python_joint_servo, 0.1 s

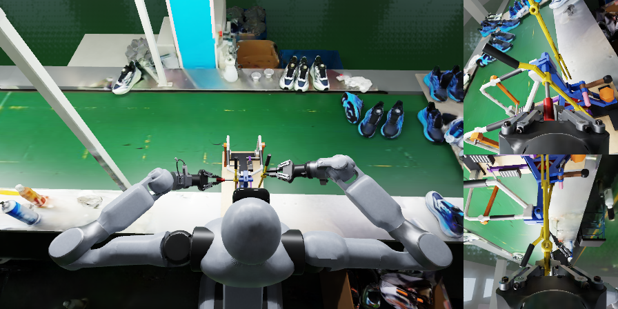R joints 18 1 -41 127 -106 20 46, 329 -81 381, 14 89 -43, -99 13 -6, 10. L joints 142 -4 -104 -133 -36 5 37, 350 109 269, 32 -76 -57, -88 -1 -48, 16. Camera -192 33 1330, 54 2 -84, 3 -100 -1
right.servo_j([0.315, 0.009, -0.723, 2.223, -1.850, 0.358, 0.797])
right.gripper.move(0.010)
left.servo_j([2.475, -0.078, -1.810, -2.319, -0.631, 0.084, 0.653])
left.gripper.move(0.016)

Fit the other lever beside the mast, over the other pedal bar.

right.servo_j([0.346, 0.129, -0.700, 2.136, -1.960, 0.353, 0.915])
right.gripper.move(0.000)
left.gripper.move(0.000)
